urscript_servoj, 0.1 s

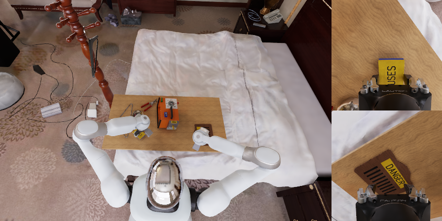R joints 55 36 -97 122 -25 -9 -70, 475 -259 207, 45 -22 -86, 44 90 0, 69. L joints -54 -51 102 -105 -7 23 64, 473 233 146, 15 21 -97, -80 60 1, 58. Camera -92 1 1411, 54 3 -84, 8 -100 2
servoj([0.9589, 0.6219, -1.6870, 2.1265, -0.4314, -0.1540, -1.2202]) # right
rq_move(80) # right
servoj([-0.9398, -0.8867, 1.7724, -1.8257, -0.1268, 0.3988, 1.1224]) # left
rq_move(109) # left

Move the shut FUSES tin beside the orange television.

rq_move(78) # right
servoj([-0.9335, -0.9865, 1.7298, -1.8268, -0.1208, 0.3394, 1.1221]) # left
rq_move(211) # left
